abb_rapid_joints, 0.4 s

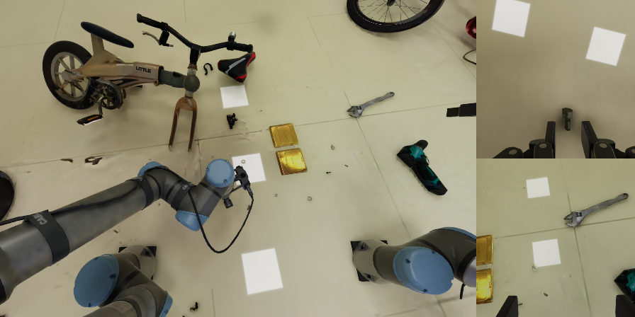R joints -72 -54 -111 -77 84 16, 375 -502 427, 49 2 -87, 1 -100 -2, 87. L joints -124 -95 -133 -43 91 33, 256 119 36, -1 0 -100, -92 -38 0, 27. Camera 108 74 817, 37 -2 -93, -2 -100 1
T_ROB_R: MoveAbsJ [-72.3,-53.7,-111.3,-77.4,83.6,15.8], vmax, fine, tool0;
T_ROB_R: g_MoveTo 87.3;
T_ROB_L: MoveAbsJ [-124.1,-95.1,-132.6,-43.3,91.5,33.2], vmax, fine, tool0;
T_ROB_L: g_MoveTo 26.8;

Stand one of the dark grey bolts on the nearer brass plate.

T_ROB_L: MoveAbsJ [-113.4,-91.1,-149.8,-13.6,76.8,41.8], vmax, fine, tool0;
T_ROB_L: g_MoveTo 26.3;
